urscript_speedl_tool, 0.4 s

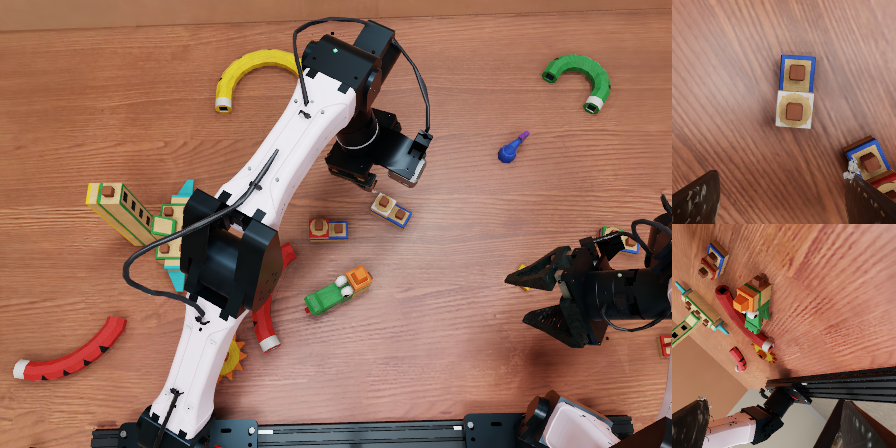R 232 724 158, -71 70 12, 45 57 -69, 62. L 47 779 367, 27 96 -10, -46 4 -89, 58. Camera 908, -1 94 34, 100 1 0

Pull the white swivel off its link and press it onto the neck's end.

speedl(in_tool([0.000, 0.000, 0.000, 0.00, 0.00, 0.00]), a=5) # right
rq_move(83) # right
speedl(in_tool([-0.004, 0.010, 0.039, -0.07, 0.00, 0.00]), a=5) # left
rq_move(96) # left
